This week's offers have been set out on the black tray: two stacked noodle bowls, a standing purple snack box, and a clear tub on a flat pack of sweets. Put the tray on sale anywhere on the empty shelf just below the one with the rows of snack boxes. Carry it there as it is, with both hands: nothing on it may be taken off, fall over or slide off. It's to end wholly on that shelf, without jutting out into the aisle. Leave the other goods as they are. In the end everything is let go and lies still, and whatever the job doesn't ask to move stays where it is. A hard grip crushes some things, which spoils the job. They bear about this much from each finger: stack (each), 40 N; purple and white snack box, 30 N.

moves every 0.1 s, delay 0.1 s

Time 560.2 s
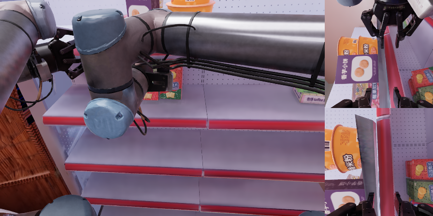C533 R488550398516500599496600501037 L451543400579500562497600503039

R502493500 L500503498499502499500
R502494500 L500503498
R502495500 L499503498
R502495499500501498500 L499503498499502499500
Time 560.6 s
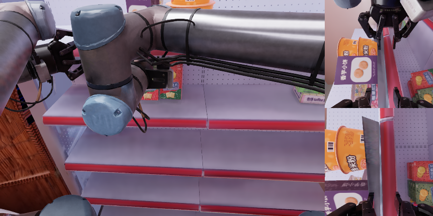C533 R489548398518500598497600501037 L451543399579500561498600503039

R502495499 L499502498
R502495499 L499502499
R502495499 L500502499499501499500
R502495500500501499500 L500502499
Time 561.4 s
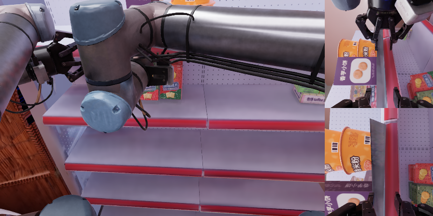C533 R489546398519500598499600500037 L451544398581500559500600501039

R501496500 L499502499499501500500
R501497500
hold
hold
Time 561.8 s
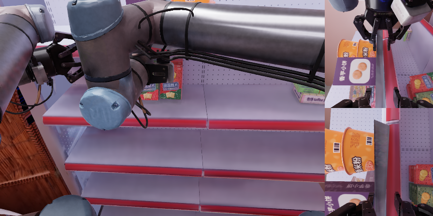C533 R490545398519500598500600500037 L451545398581500558500600500039

hold
hold
hold
hold
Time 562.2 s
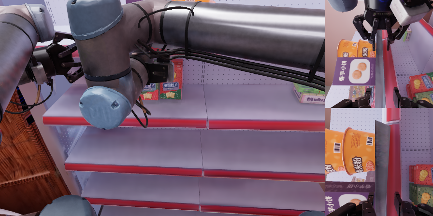C533 R490545398519501598500600500037 L451545398581500558500600500039

R503499504500502500500
R507498507
R510497509500503499500
R512497511500504499500
R512497511500504500500
R510497509500503500500
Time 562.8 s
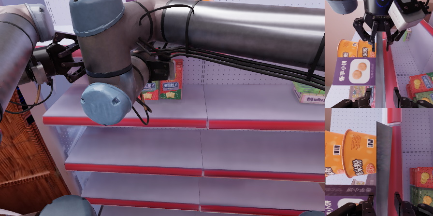C533 R492544400522500598500600500037 L451545398581500558500600500039

R509498508500503500500
R508499508
R508499508500503500500
R507500507
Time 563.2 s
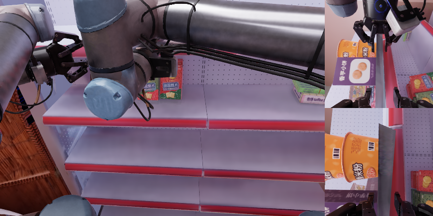C533 R494544402524500597500600500037 L451545398581500558500600500039

R507500507
R506500506500502500500
R506500506
R505500505500502500500
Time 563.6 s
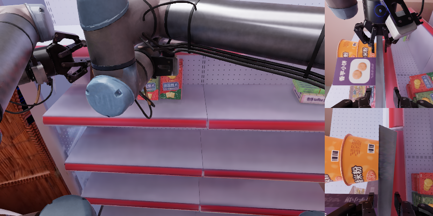C533 R496544404526500596500600500037 L451545398581500558500600500039

R504500505
R504500504
R504500504500502500500
R504500504
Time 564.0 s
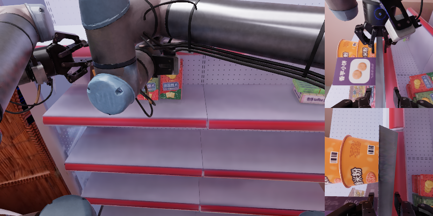C533 R497544405528500596500600500037 L451545398581500558500600500039

R503500503
R503500503
R503501503500501500500
R503501503
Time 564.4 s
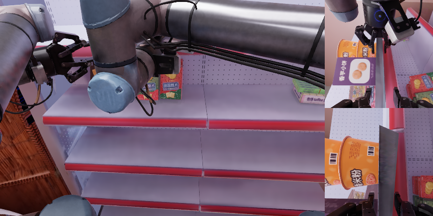C533 R498543406529500596500600500037 L451545398581500558500600500039

R502501503
R502500503500501500500
R502500503
R502500503
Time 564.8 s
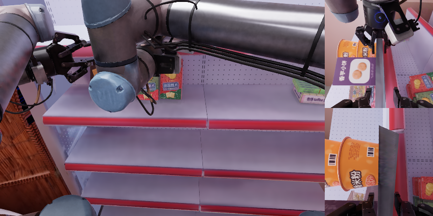C533 R499544407529500596500600500037 L451545398581500558500600500039

R503500503500501500500
R502500502
R501500502
R501500501500501500463
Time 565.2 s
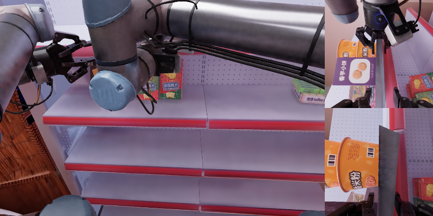C533 R499544407530500595500600500037 L451545398581500558500600500039

R500500500500501500463
R500501500500500500463
hold
R500500500500500500476
